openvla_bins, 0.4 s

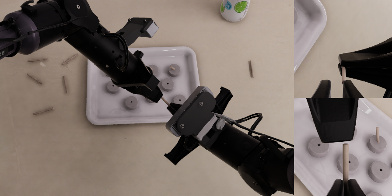R 55 24 651, -55 -35 76, 65 -75 13, 2. L 12 -9 635, 63 54 56, 51 27 -82, 12. Camera 696, 3 -42 -91

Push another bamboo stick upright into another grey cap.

128 129 129 128 128 128 0 128 128 128 128 128 128 30
